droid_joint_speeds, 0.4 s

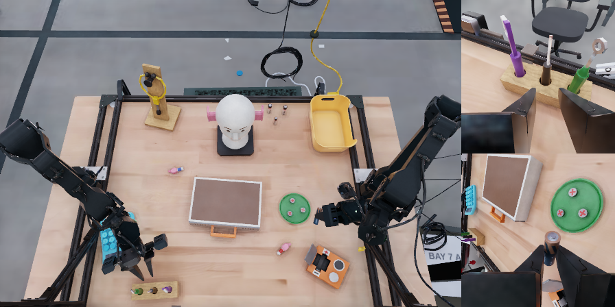R joints 54 52 30 -43 35 123, -102 -263 122, 6 67 -74, 24 -73 -64, 13. L joints -39 83 24 19 20 16, -261 234 78, -73 -34 -60, -42 91 0, 23. Camera -308 -17 1031, 40 2 -91, 1 -100 -1

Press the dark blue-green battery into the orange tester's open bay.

[0.21, 0.19, 0.09, 0.06, -0.26, 0.76, 1.00, 0.00, 0.00, 0.00, 0.00, 0.00, 0.00, 0.71]
